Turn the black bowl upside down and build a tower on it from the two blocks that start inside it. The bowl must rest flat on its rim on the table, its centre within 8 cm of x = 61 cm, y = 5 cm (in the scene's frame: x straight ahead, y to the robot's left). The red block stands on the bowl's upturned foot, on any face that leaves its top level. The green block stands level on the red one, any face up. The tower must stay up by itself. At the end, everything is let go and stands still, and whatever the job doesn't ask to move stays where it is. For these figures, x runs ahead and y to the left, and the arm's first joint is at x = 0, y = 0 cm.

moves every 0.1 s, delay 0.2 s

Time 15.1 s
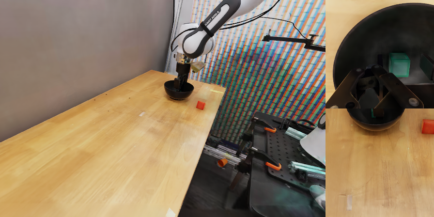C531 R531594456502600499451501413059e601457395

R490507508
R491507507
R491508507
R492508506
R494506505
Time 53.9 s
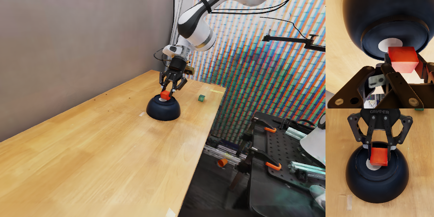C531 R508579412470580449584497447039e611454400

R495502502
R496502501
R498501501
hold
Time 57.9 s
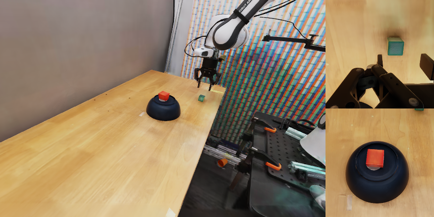C531 R563583449500600498585499448059e622439388

R502490498
R502490498
R502491498
R501493498
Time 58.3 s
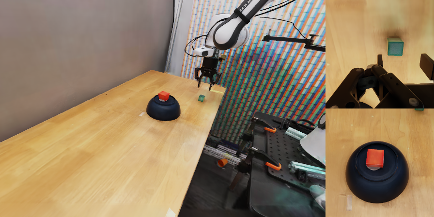C531 R563582449500600498585499448059e622438387

R501496499
hold
hold
R499503500
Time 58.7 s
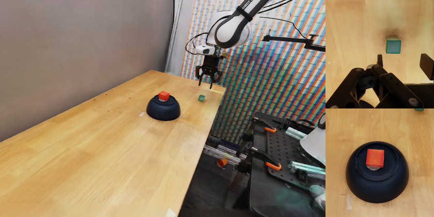C531 R563580449500600501585500447059e622436385

R498502500
R498502500
R498502500
R498502500
R498502500
R498502500
R498502500
R498506501
R498511501
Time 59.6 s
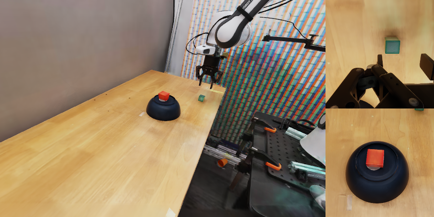C531 R564579449500600500585500447059e623436384

R498521502
R498530503
R498538504
R498542506500500499500
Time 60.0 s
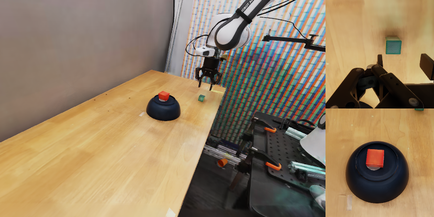C531 R563583448499600500585500447059e622438386

R498537507
R498531508
R498520509
R498512509
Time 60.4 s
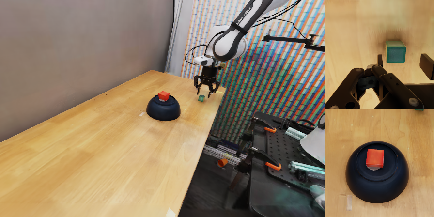C531 R563594447499600499584500446059e618443392

R498505508
R498502507
R499501506
R499500506
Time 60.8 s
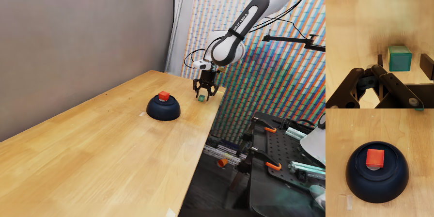C531 R563598448499600498584500446059e617446395

R500501506
R500501506
R500501505
R500501503
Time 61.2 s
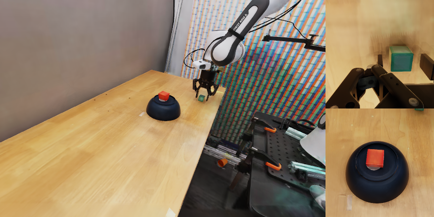C531 R563598448499600499584500446059e617446395

hold
hold
hold
hold
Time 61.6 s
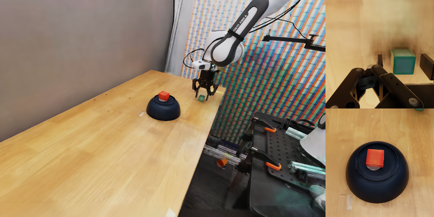C531 R562598450500600500585500447059e616447395

hold
R501499499500501500460
R501499499500501500460
R501499499500500500460
R501499499500500500460
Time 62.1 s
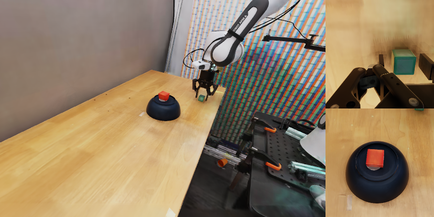C531 R562598450500600500584500446051e616447395

R501495499500500500464
R501490499500500500471
R497479496500500500471
R493467494500500500471
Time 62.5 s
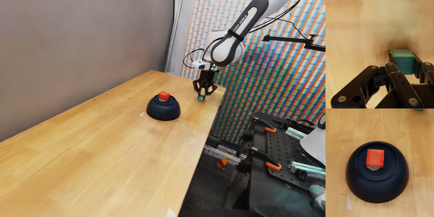C531 R562598450500600500584500446029e616446395

R483452486
R474441479
R463437469
R455438462
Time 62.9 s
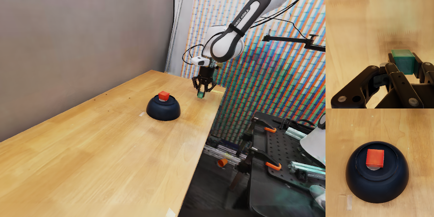C531 R560591449500600501585500447029e617443392

R449445456
R445452454
R442462453
R440470453
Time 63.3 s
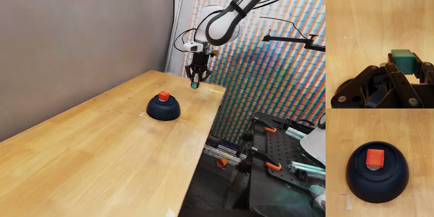C531 R547576442500600502585501447029e618437383

R437478453
R436484454
R439491459
R444497465
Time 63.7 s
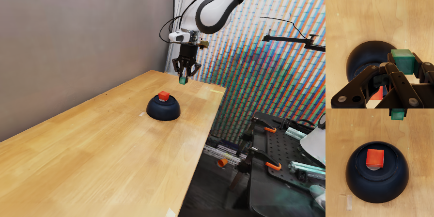C531 R526565426500600502585501447029e613436376

R457502476
R468504484
R481504493
R489503498
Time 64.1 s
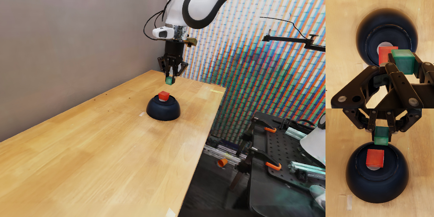C531 R512563415499600502585501447029e608438375

R495501500
R497500500
R498499500
R498499499
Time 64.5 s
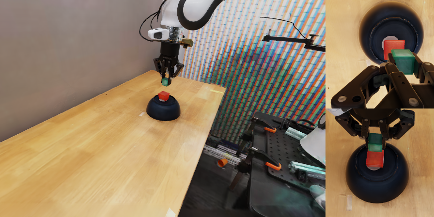C531 R507564413500600501584501446029e605440376

R498499499
hold
hold
hold
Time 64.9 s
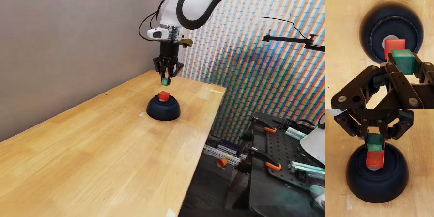C531 R507564413500600501584500446029e605441376

hold
hold
hold
hold
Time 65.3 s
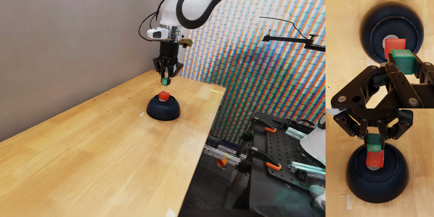C531 R507564413500600500584500446029e605441376

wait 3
R500504500
R500509500
R499518499
R498526499
R497528499
R495527500
